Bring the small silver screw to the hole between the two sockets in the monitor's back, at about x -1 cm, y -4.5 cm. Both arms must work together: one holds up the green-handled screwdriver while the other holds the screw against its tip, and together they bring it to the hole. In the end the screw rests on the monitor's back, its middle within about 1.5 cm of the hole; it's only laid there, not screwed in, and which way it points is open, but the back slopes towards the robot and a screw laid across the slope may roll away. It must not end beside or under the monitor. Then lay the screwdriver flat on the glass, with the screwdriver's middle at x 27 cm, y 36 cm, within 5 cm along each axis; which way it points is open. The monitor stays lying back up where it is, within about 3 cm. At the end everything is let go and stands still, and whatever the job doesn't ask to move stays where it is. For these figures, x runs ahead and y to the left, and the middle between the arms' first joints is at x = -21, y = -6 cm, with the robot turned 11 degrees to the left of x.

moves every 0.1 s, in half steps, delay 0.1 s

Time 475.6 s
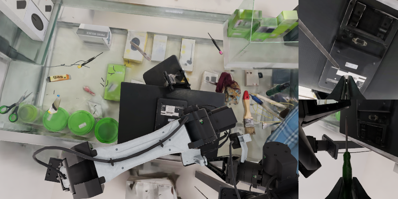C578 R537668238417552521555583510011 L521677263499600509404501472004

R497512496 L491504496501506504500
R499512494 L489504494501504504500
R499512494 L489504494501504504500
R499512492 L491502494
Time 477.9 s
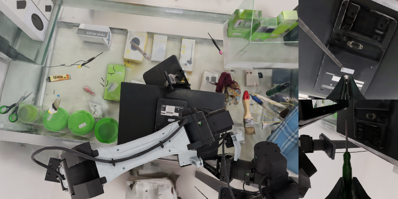C578 R534673239417552520555583511011 L519680262496599509403499475004

R498512513 L510516500
R498512511 L508516501
R499508508 L508510501
R499502508 L508506501
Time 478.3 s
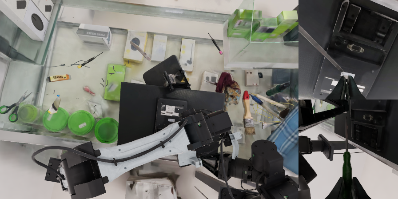C578 R534675240417552520555583511011 L519683262496599510403499475004

R501500508 L508504501
R501500506 L506502499
R501500506 L506502499
L504502499
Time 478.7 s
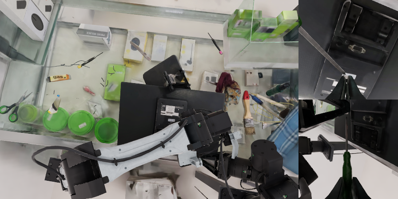C578 R534675240417552520555583511011 L519683262497599510403499475004

L504502499
hold
hold
hold
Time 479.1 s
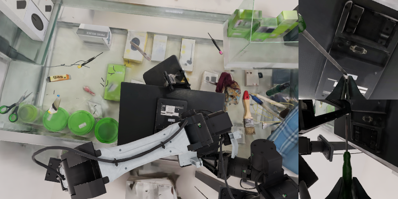C578 R534676240417552520555583511011 L520683262498599510403500476004

hold
hold
R503506504 L498508500
R503512506 L498514500
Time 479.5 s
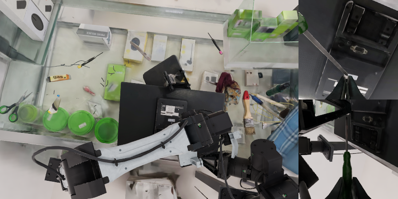C578 R534676240417552520555583511011 L520683262498599510403500475004

R503530506 L500530500
R500542502 L500538500
R500534502 L502532500
R498526502506496501490 L506530501
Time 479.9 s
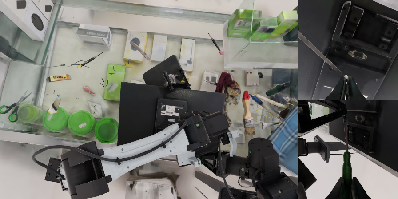C578 R534681241418553519555583508011 L519688261497599510403499475004

R499518504509496502490 L509528502
R498520502507498503490 L506532501
R498520500504498501490 L504532501
R496512501504496501490 L506526501
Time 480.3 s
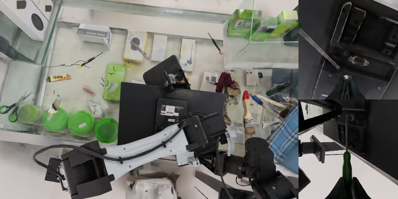C578 R535686241418553519556583508011 L519691262498599510403500475004

R496510501 L504526501
R498514498 L504528501
R499518496 L502532500
R499516496 L502532500
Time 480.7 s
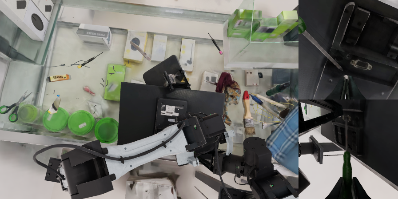C578 R534688241418553519556583509011 L519693262499599511403502475004

R498508498 L502526500
L502522500
L500520500
R499500496 L500522498497500507500
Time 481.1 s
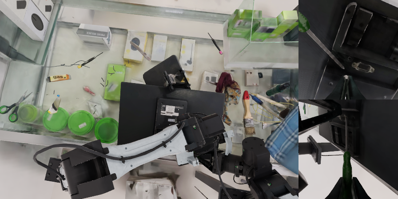C578 R534689242418553520556583510011 L520694262500599511403503475004

R499502494 L498522498497500507500
R499502494 L498520498497500505500
R499502494 L500510500
R497498496
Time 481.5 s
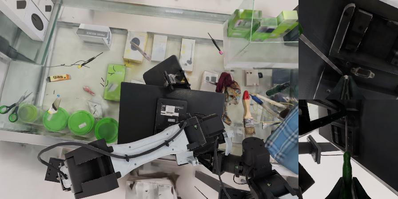C578 R534690241418553520556582510011 L520696262498599510403500475004

hold
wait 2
L502502500
hold
L502502500500500500514
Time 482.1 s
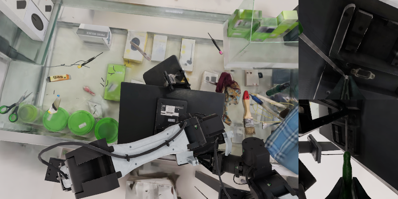C578 R534689241417553519555583511011 L520697262497599510403500475004

L502500500500500500505
hold
hold
hold
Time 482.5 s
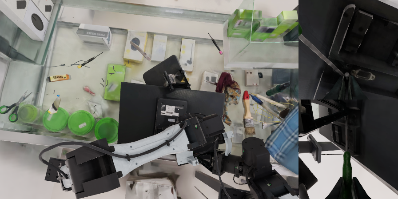C578 R534689241417553519555583511011 L520697262497599510403500475007

hold
hold
L502498500500500500505
L502498500500500500505
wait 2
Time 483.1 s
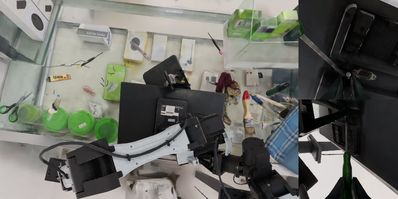C578 R534689241417553519555583511011 L520697262497599510403500475011

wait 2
R500500498
R499500494
R501502494
R501506494
R501510494
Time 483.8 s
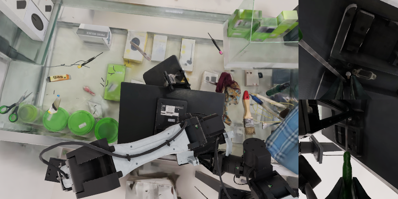C578 R534688241417552520554583512011 L520697262497599510403500475011

R501512494
R501510494
R503510495
R503510495
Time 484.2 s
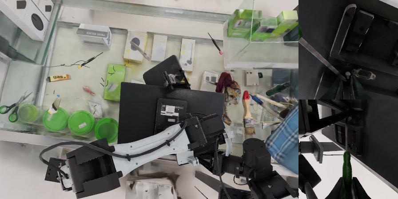C578 R534688241417552520554583512011 L520697262497599510403500475011

R502508498
R502506498
hold
hold
